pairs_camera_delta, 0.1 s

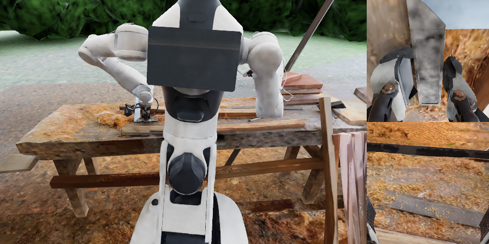R 444 -300 1425, -15 3 99, 99 -7 15, 120. L -232 -19 1382, -13 61 79, -6 -79 60, 30. Camera 730, 0 -85 -53

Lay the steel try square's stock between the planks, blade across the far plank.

L: position x=+2 y=-3 z=-4 rotation rx=+0.5 ry=+0.3 rz=+0.2 grip=-30
